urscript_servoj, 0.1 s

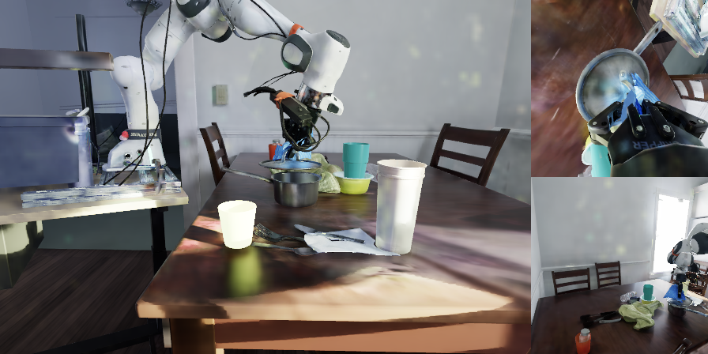R joints -31 43 -28 -87 28 96 -81, 383 -435 153, -13 45 -88, -22 86 47, 18. Camera -67 -1242 296, 41 88 -23, 91 -42 0
servoj([-0.5364, 0.7481, -0.4961, -1.5265, 0.4864, 1.6787, -1.4126])
rq_move(203)

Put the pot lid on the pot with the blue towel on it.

servoj([-0.5878, 0.8350, -0.4622, -1.4131, 0.5213, 1.6487, -1.4306])
rq_move(255)
